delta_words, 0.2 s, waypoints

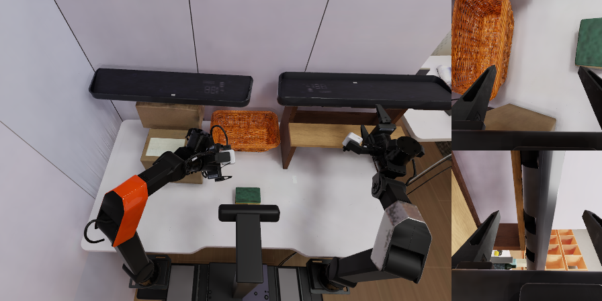R 460 594 513, 3 0 100, 0 -100 0, 92. L 4 726 427, 64 67 37, 11 40 -91, 93. Camera 901, 0 84 55, 100 1 0

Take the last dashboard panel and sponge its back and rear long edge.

R tipaway 0 open 1 L right 38 down 53 near 29 tipnear 11 cw 4 open 1
